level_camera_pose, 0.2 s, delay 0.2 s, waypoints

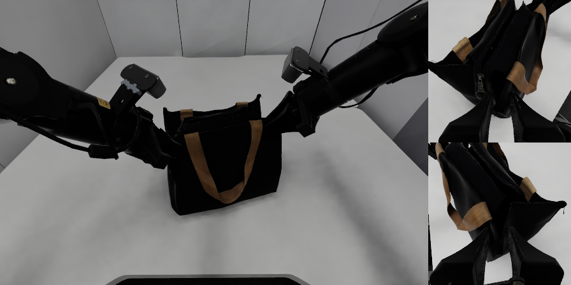R 111 239 311, -63 75 21, 31 0 95, 24. L -79 244 254, 52 74 42, 65 -2 -76, 22. Camera 437, -1 68 73, 100 1 0
R528560328437575521531500595024 L480561313552574542565498424022

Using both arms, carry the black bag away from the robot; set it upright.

R530553345436574520532501595000 L482555331552574542563500423000
